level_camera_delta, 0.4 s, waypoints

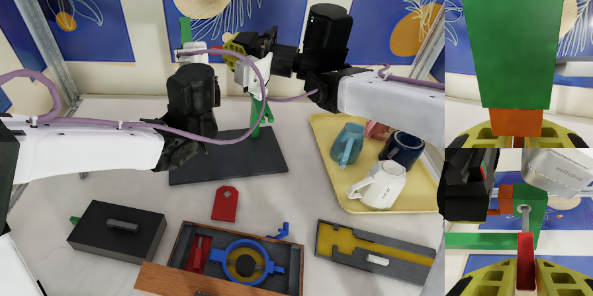R 6 261 528, -93 0 37, 0 -100 0, 12. L -74 317 538, -18 1 98, 98 1 18, 8. Camera 606, -1 71 70, 100 1 0

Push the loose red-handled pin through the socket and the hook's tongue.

R499502500498500500488 L496490497504498497492
